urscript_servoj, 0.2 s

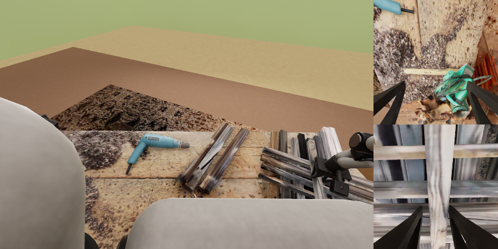R joints -51 58 -83 -47 -76 -45 5, 339 -513 71, -1 0 -100, 43 90 -1, 37. L joints -71 115 -73 -113 1 -14 -70, 280 469 348, 0 1 -100, -100 1 0, 89. Torso joints 680. Base. Camera 64 58 665, 71 0 -70, 1 -100 0
servoj([-0.8840, 1.0182, -1.4484, -0.8205, -1.3178, -0.7867, 0.0822]) # right
rq_move(149) # right
servoj([-1.2323, 2.0154, -1.2675, -1.9694, 0.0230, -0.2399, -1.2153]) # left
rq_move(3) # left
set_torso([0.680])
set_base([0.000, 0.000, 0.0000])

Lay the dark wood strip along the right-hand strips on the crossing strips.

servoj([-0.8840, 1.0195, -1.4511, -0.8240, -1.3151, -0.7841, 0.0785]) # right
rq_move(1) # left
set_base([0.000, 0.000, 0.0003])
